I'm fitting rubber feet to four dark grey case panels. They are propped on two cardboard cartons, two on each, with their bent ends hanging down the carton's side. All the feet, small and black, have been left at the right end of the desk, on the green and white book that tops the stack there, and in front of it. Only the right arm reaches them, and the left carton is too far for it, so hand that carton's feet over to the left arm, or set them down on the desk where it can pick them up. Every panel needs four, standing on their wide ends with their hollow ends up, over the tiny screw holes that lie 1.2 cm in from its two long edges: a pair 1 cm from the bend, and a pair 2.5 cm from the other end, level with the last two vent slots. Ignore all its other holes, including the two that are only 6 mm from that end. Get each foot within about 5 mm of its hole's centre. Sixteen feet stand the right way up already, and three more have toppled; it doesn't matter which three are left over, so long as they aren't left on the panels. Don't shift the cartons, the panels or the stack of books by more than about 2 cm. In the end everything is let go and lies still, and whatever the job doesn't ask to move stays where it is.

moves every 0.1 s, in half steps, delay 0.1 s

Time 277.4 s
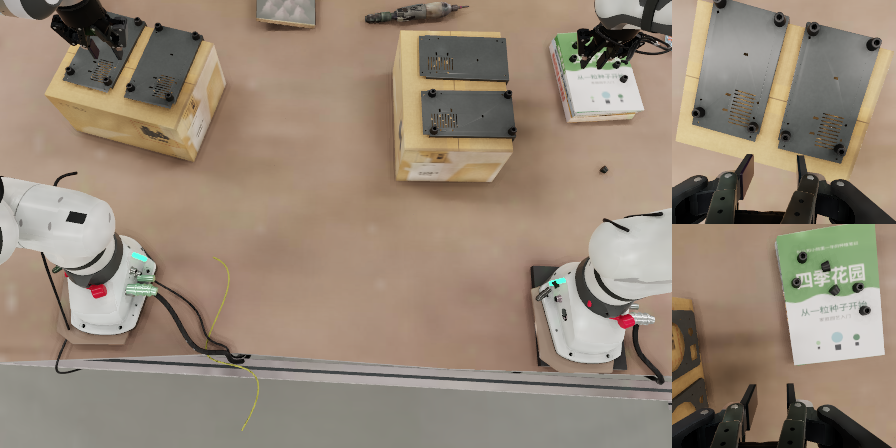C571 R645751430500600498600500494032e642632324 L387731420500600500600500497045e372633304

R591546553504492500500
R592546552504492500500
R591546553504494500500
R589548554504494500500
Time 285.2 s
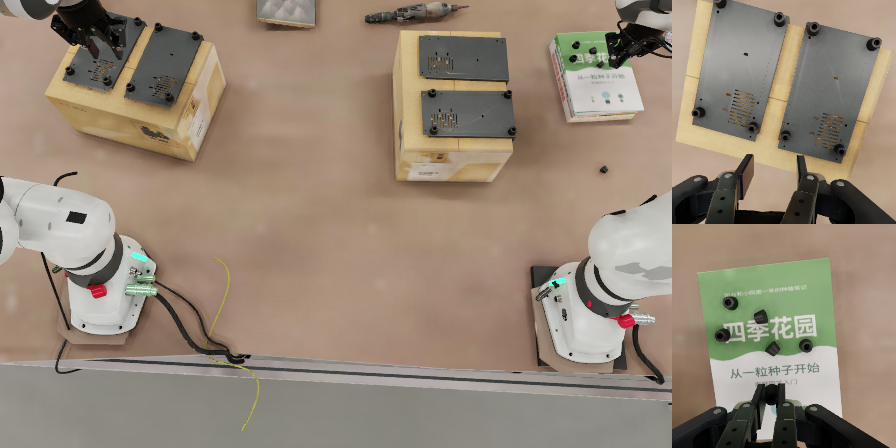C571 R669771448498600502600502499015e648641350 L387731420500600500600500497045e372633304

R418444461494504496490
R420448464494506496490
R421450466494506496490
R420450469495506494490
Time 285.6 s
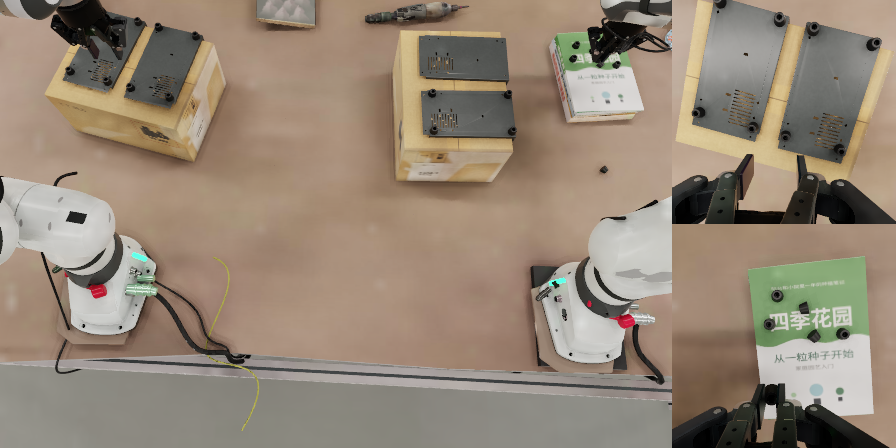C571 R655764445498600502600502499015e644637343 L387731420500600500600500497045e372633304

R417452468495504494490
R420452469495504494490
R420454469496506495490
R420456471496506495490
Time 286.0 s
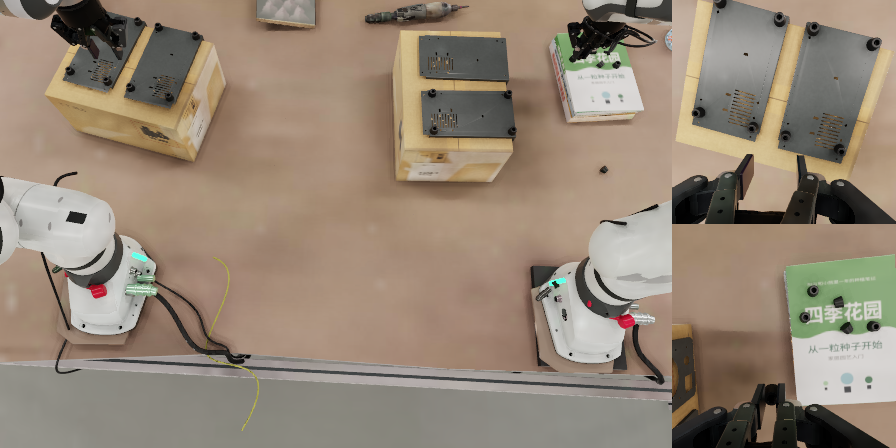C571 R641758443498600502600502500015e641635337 L387731420500600500600500497045e372633304

R422456470495506494490
R419458471495506494490
R419458471497506493490
R420460475497506493490
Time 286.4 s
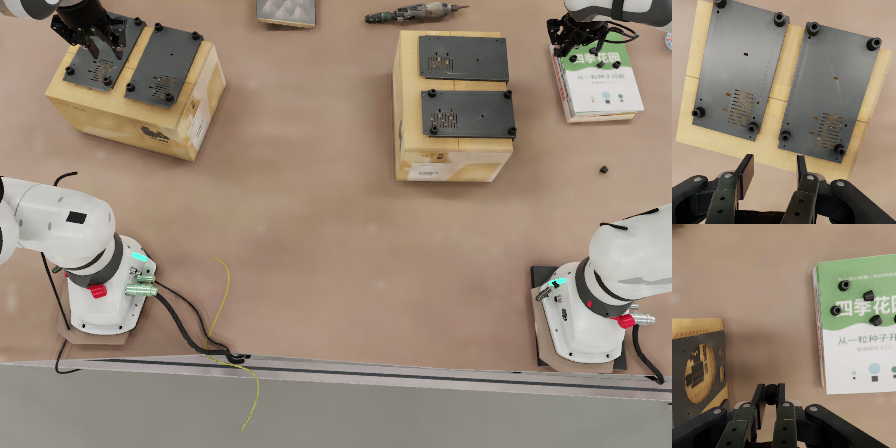C571 R628753441497600501600503499015e639634333 L387731420500600500600500497045e372633304

R420462475497506493490
R421462477497506493490
R422464479497506493490
R419464482495506494490
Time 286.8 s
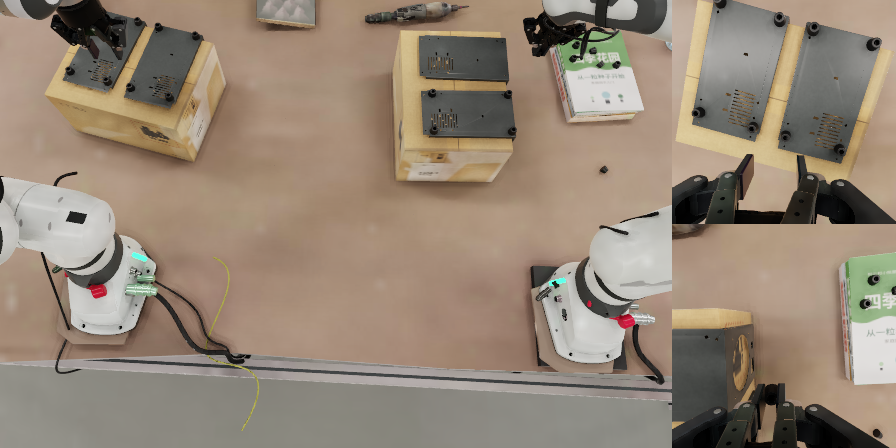C571 R614749438497600502600503499015e637633330 L387731420500600500600500497045e372633304

R418466485495506494490
R417466488497506493490
R415470488497506493490
R414474489497506493490
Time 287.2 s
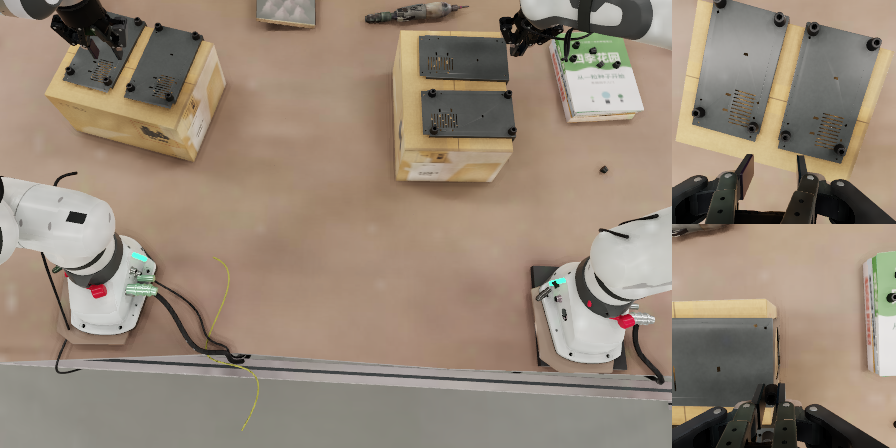C571 R600746435497600501600503500015e635633329 L387731420500600500600500497045e372633304

R416478490497506493490
R415484493497506493490
R414490496495506494490
R412496496495506494490
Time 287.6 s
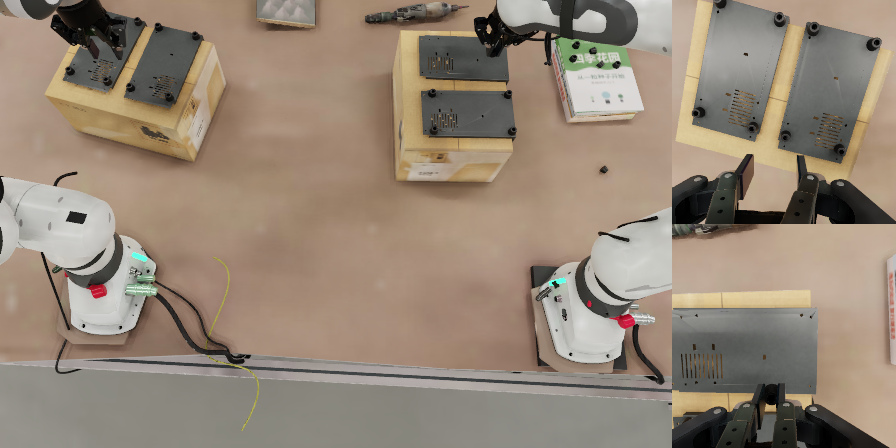C571 R586743433497600502600503500015e633633329 L387731420500600500600500497045e372633304

R411504499495506494490
R411512499496506491490
R412516501496506491490
R417524501496506491490
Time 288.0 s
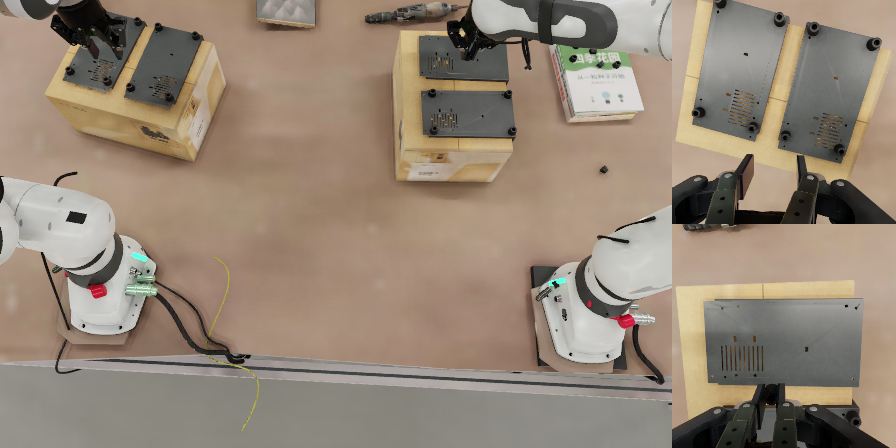C571 R572744430497600501600503500015e630635332 L387731420500600500600500497045e372633304

R427528503497506493490
R442528507497506493490
R457530511499506494490
R467528515499506494490
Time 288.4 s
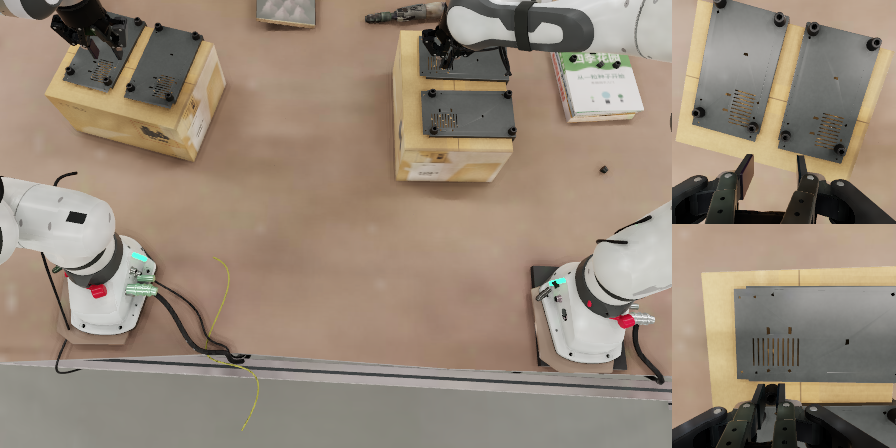C571 R561748428498600500600502500015e627636337 L387731420500600500600500497045e372633304

R474526516500506496490
R479522516502506495490
R483520516502506495490
R485518516502506495490
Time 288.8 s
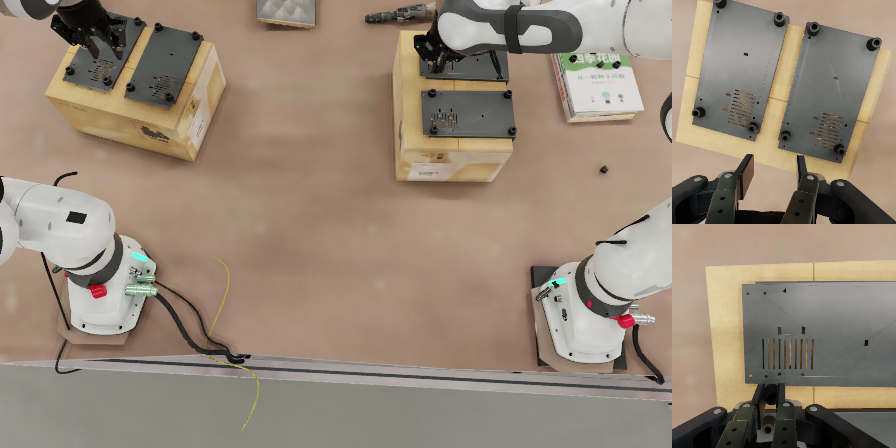C571 R558752428498600499600502500015e625638340 L387731420500600500600500497045e372633304

R487518515502506495490
R490518516502506495490
R490516516502506495490
R491516515502506495490
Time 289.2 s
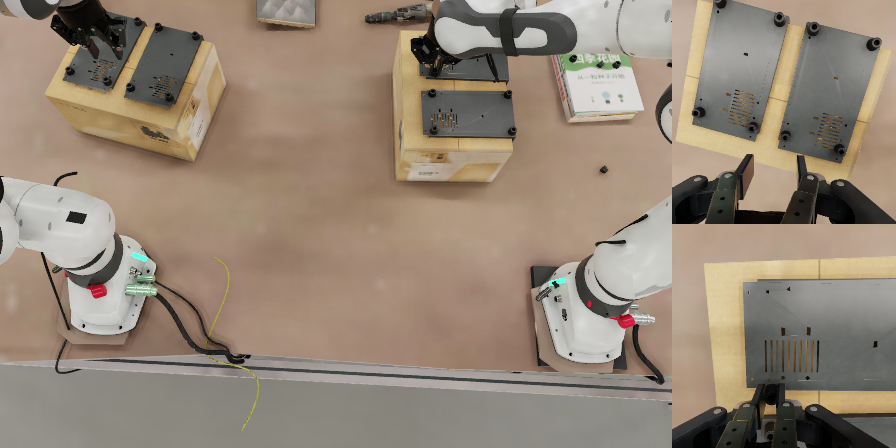C571 R557754428498600499600502499015e625639342 L387731420500600500600500497045e372633304

R491510515503504497490
R493506514503504497490
R495502513503504497490
R495502513502504495490
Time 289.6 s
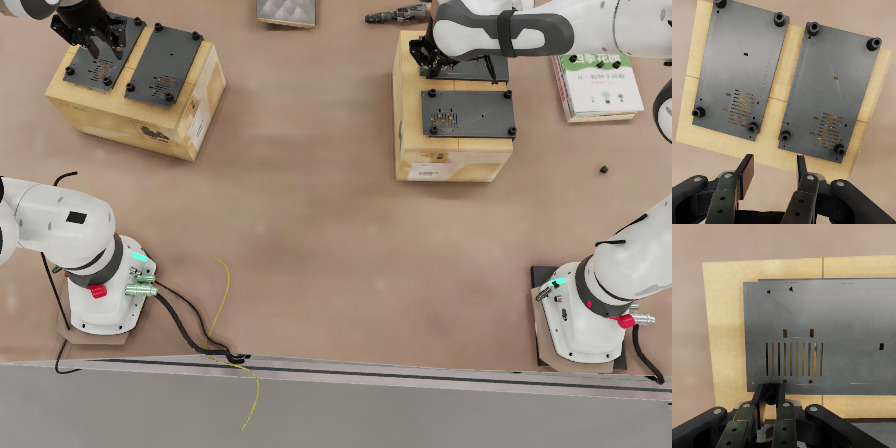C571 R556756428498600499600502499015e624639343 L387731420500600500600500497045e372633304

R497500512502504495490
R497500512502504495490
R496502511502504495490
R497502508
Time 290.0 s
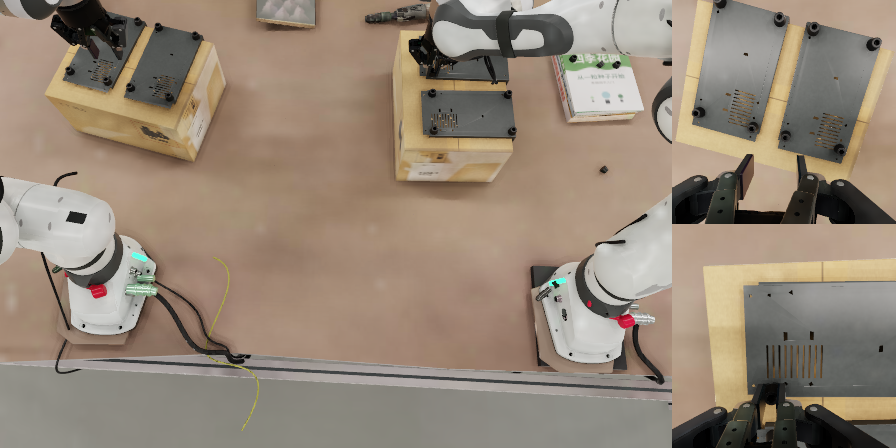C571 R556756429499600500600501499015e624639343 L387731420500600500600500497045e372633304

R499502503
hold
R504498500
R505496497
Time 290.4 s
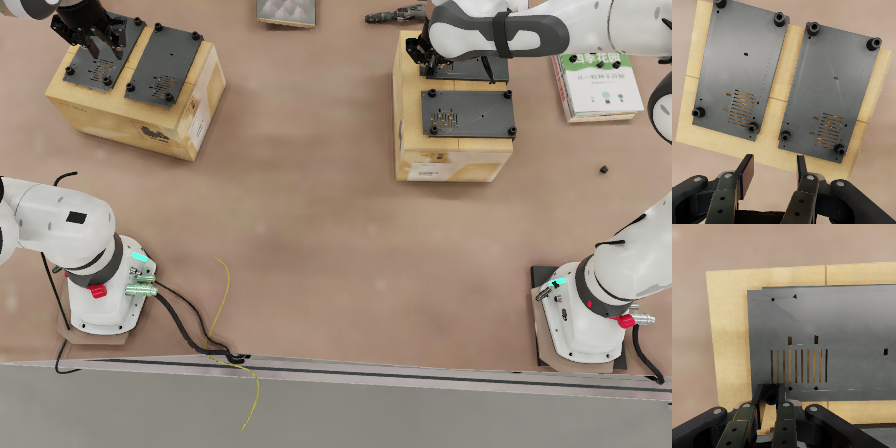C571 R555756430500600501600500497015e623640344 L387731420500600500600500497045e372633304

R505496497
R503498497
R503498497
hold
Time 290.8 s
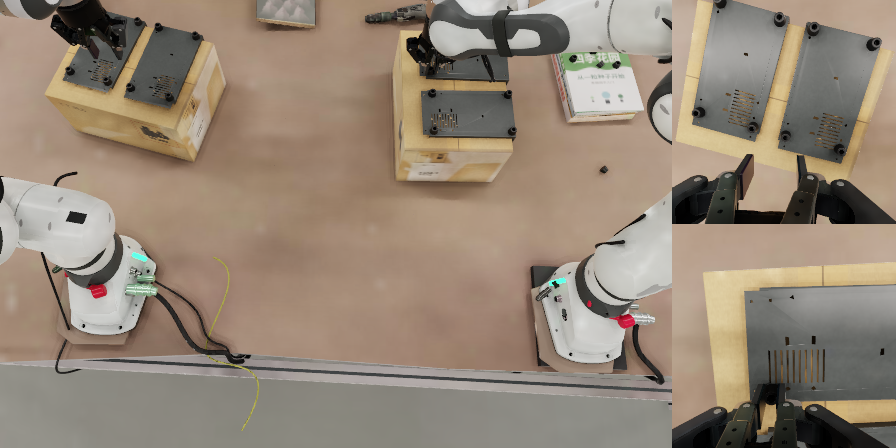C571 R556756430501600500600499497015e623640344 L387731420500600500600500497045e372633304

hold
hold
R502498499500500500528
R502498499500500500528
R502498499500500500528
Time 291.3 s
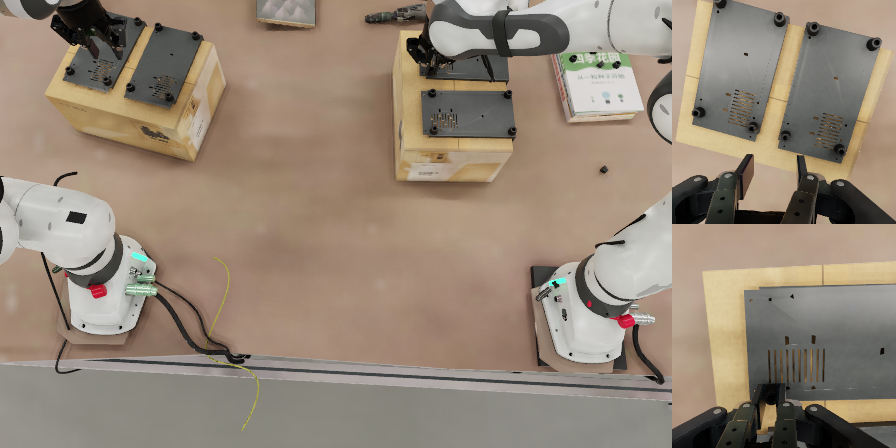C571 R556756430501600500600499497019e623640344 L387731420500600500600500497045e372633304

R501498497501500502520
R501498497501500502511
hold
hold
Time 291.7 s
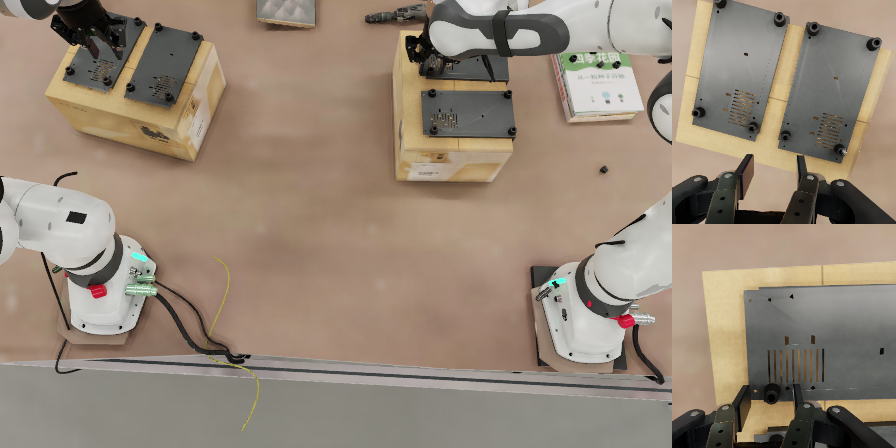C571 R556756430501600500600499497044e623640344 L387731420500600500600500497045e372633304

hold
hold
hold
hold
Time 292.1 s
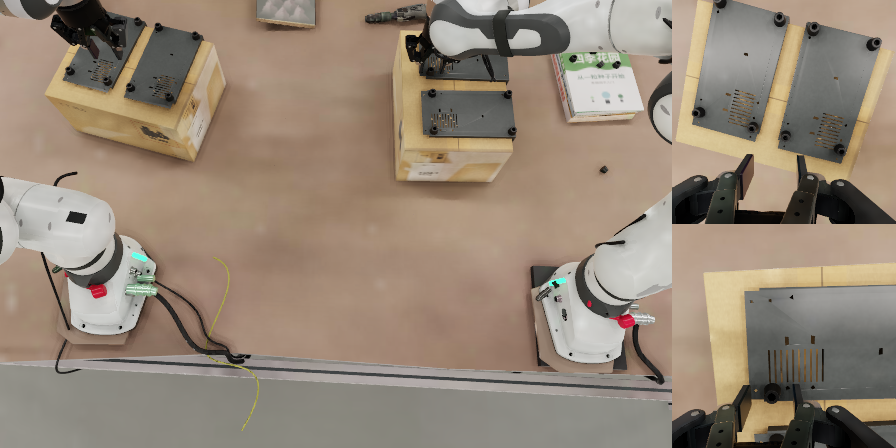C571 R556756430501600500600499497043e623640344 L387731420500600500600500497045e372633304

hold
hold
R503482503499500503489
R507464506501500502489
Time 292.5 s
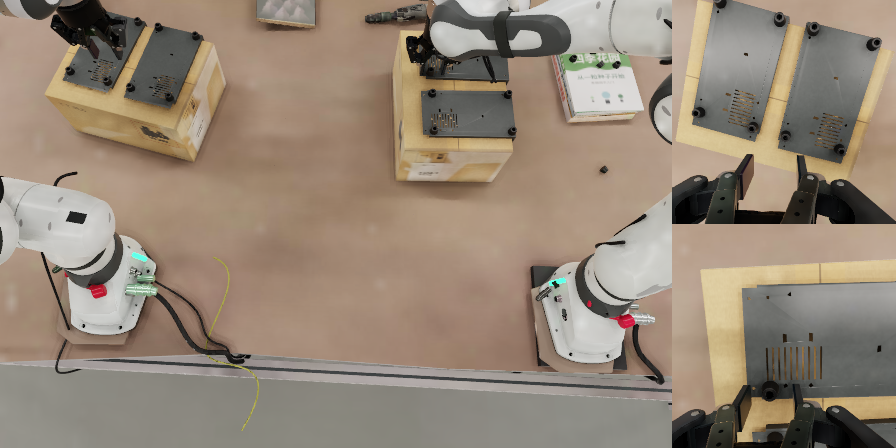C571 R556756429501600500600499497042e624639343 L387731420500600500600500497045e372633304

R527446512500500500491
R549436515
R572440517
R587450522
